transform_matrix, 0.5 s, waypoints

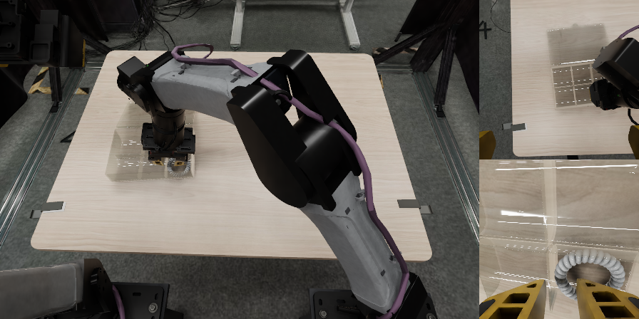R 287 160 37, -4 20 -98, 10 -97 -21, 22. L 271 271 322, 47 -1 -88, 1 -100 1, 94. Camera -29 -11 574, 51 3 -86, 3 -100 -1
right matrix: 0.994 0.101 -0.036 0.287 0.107 -0.973 0.204 0.160 -0.014 -0.207 -0.978 0.037; gripper: 0.022
left matrix: 0.884 0.008 0.467 0.271 0.013 -1.000 -0.008 0.271 0.466 0.014 -0.884 0.322; gripper: 0.094

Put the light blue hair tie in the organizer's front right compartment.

right matrix: 0.994 0.101 -0.035 0.288 0.106 -0.980 0.168 0.167 -0.017 -0.171 -0.985 0.083; gripper: 0.021
left matrix: 0.884 0.008 0.467 0.271 0.013 -1.000 -0.008 0.271 0.467 0.014 -0.884 0.322
